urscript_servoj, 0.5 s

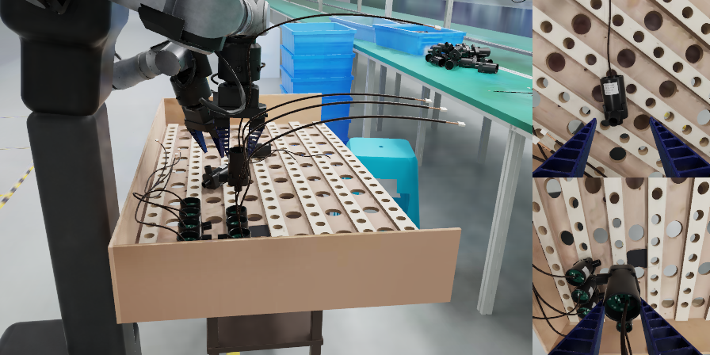R joints -71 -44 71 -108 -73 86 -96, 305 -97 196, -5 3 -100, 100 -8 -5, 43. L joints 3 9 -30 -126 -14 101 26, 253 159 115, 30 16 -94, 60 -80 6, 71. Camera 240 -1157 558, 11 92 -37, 99 -12 0
servoj([-1.2475, -0.7660, 1.2334, -1.8798, -1.2680, 1.5029, -1.6693]) # right
rq_move(148) # right
servoj([0.0602, 0.1613, -0.5180, -2.2035, -0.2390, 1.7586, 0.4456]) # left
rq_move(79) # left

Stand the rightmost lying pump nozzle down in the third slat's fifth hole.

servoj([-1.2237, -0.7798, 1.2930, -1.9669, -1.1705, 1.4944, -1.6418]) # right
rq_move(255) # right
servoj([0.0203, 0.1511, -0.5103, -2.1342, -0.2252, 1.8170, 0.3448]) # left
rq_move(80) # left
